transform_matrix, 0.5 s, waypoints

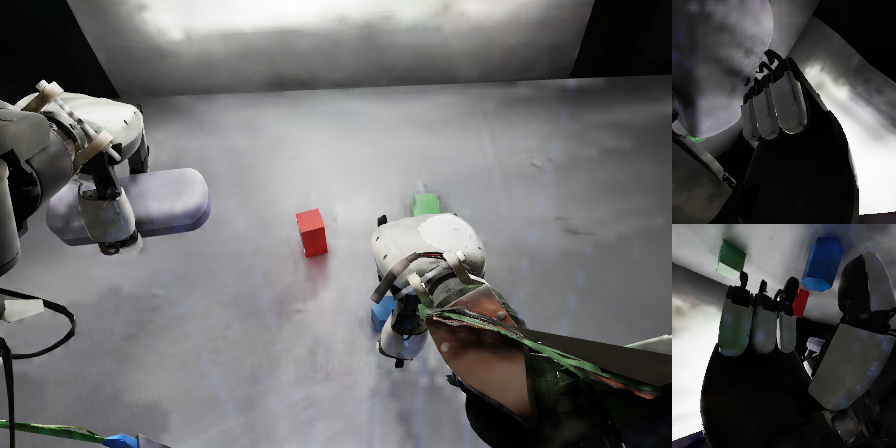R 356 -5 35, 1 35 -94, -100 1 -1, 53, tips 16 106 82, 17 28 89, 22 76 16, 40 75 8, 57 72 -1. L 440 270 119, 3 -37 -93, 99 10 -1, 65, tips 31 -114 76, 33 -21 79, 18 -74 12, 32 -73 -2, 46 -74 -15. Camera 162 31 483, 57 4 -82, -1 -100 -5
right matrix: -0.011 -1.000 0.012 0.356 -0.938 0.015 0.347 -0.005 -0.347 -0.007 -0.938 0.035; gripper: 0.053; thumb: 0.016 0.106 0.082; index: 0.017 0.028 0.089; middle: 0.022 0.076 0.016; ring: 0.040 0.075 0.008; little: 0.057 0.072 -0.001
left matrix: -0.101 0.995 0.029 0.440 0.924 0.104 -0.369 0.270 -0.370 -0.010 -0.929 0.119; gripper: 0.065; thumb: 0.031 -0.114 0.076; index: 0.033 -0.021 0.079; middle: 0.018 -0.074 0.012; ring: 0.032 -0.073 -0.002; little: 0.046 -0.074 -0.015

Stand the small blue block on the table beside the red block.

right matrix: -0.011 -1.000 0.008 0.356 -0.940 0.013 0.342 -0.004 -0.342 -0.004 -0.940 0.022; gripper: 0.016; thumb: 0.017 0.103 0.082; index: 0.017 0.033 0.088
left matrix: -0.099 0.995 0.029 0.439 0.923 0.103 -0.370 0.269 -0.371 -0.010 -0.929 0.118; gripper: 0.022
